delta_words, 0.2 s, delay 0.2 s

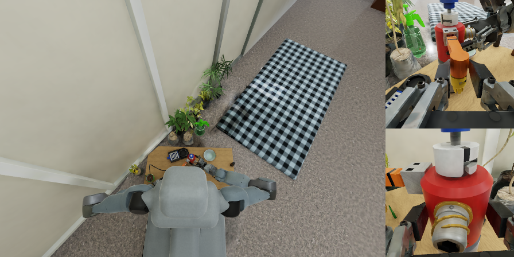R 3 1332 339, -81 26 52, 54 0 84, 68. L -73 1296 246, 74 25 62, 64 0 -76, 24. Camera 1557, 2 91 42, 100 -2 0

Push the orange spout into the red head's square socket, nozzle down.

R close 41 L right 4 away 4 tipaway 0 close 24
